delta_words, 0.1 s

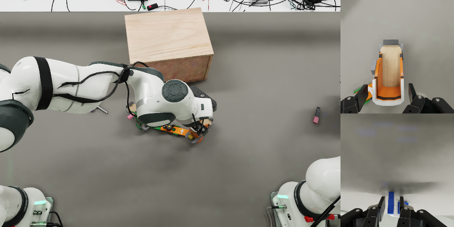R 847 1007 322, 3 62 -79, 100 -1 4, 28. L 115 917 343, 26 96 7, 70 -14 -70, 70. Camera 1028, 2 92 40, 100 -2 0

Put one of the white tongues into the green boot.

R near 1 tipaway 0 close 3 L up 3 tipaway 0 open 1
